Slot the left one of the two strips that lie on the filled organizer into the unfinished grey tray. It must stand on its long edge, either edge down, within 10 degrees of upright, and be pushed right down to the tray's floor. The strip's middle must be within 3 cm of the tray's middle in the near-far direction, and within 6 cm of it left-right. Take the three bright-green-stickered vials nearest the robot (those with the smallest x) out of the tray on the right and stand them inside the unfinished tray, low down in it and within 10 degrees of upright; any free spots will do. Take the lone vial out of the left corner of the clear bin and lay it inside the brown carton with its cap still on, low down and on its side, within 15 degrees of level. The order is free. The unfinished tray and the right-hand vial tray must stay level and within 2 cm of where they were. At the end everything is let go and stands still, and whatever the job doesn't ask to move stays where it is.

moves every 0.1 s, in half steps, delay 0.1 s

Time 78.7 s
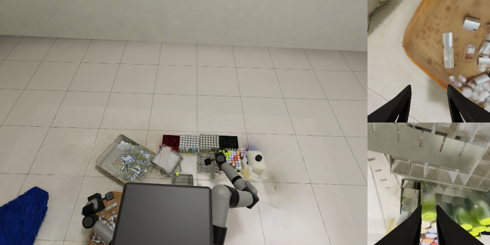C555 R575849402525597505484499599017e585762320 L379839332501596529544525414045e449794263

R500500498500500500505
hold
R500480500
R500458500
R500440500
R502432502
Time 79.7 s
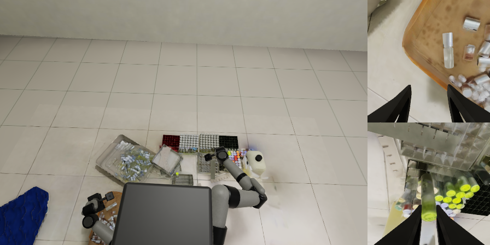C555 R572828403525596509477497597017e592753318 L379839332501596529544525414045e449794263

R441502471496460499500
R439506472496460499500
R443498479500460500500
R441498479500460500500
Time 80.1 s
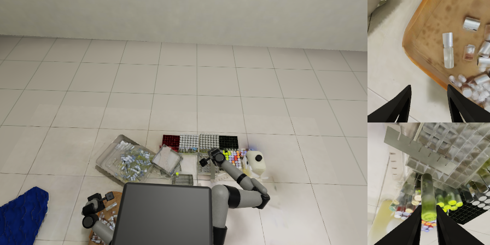C555 R559829398522597513451499587017e593751317 L379839332501596529544525414045e449794263

R439496478500460500500
R439496480500460500500
R439498480500460500500
R439498480500460500500
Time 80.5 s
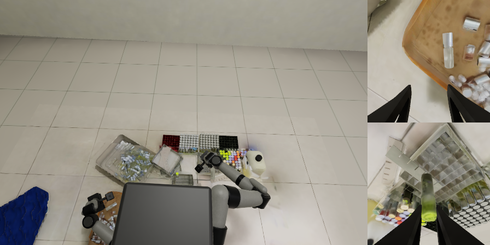C555 R548829394518597519429500570017e593750317 L379839332501596529544525414045e449794263

R435496479500460500500
R431494481500460500500
R431494481500460502500
R431496481500460502500
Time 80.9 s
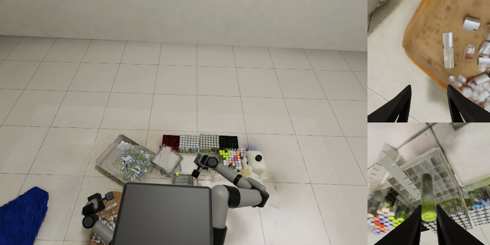C555 R536829391512597522412500548017e592750319 L379839332501596529544525414045e449794263

R431496481502458502500
R431496481502458502500
R433496479500460500500
R435496479500460500500
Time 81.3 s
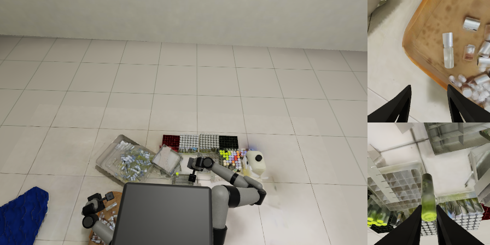C555 R523828387504597526402499521017e589751322 L379839332501596529544525414045e449794263

R435498479500460500500
R441502481500462500500
R441504481500462500500
R449504482500464500500
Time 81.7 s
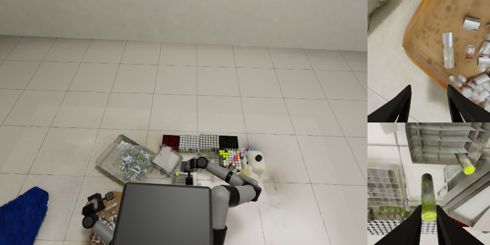C555 R511828383497596526400499493017e585752326 L379839332501596529544525414045e449794263

R464504488498476500500
R481514494498488500500
R489522495500494500500
R494526490
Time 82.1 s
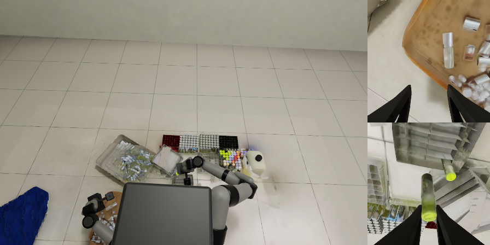C555 R506829383494596527402499482017e581754328 L379839332501596529544525414045e449794263

R493524486498496500500
R492522488
R492520490498496500500
R492520488
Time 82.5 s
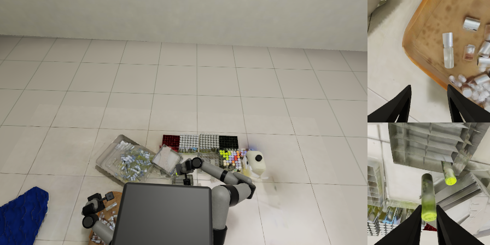C555 R505832383494596527402499480017e580755328 L379839332501596529544525414045e449794263

R492522488498496500500
R494518489
R498510489
R498506491
